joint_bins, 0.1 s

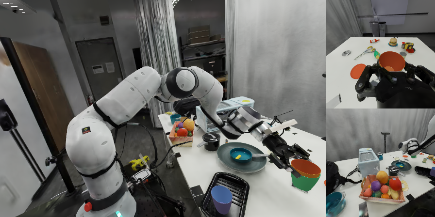R joints 5 62 -20 -75 -52 113 -49, 649 -313 135, -21 -88 -43, -97 24 -2, 77. Camera 52 -434 607, 41 86 -31, 86 -48 -17

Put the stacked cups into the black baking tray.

131 125 129 123 131 124 132 107
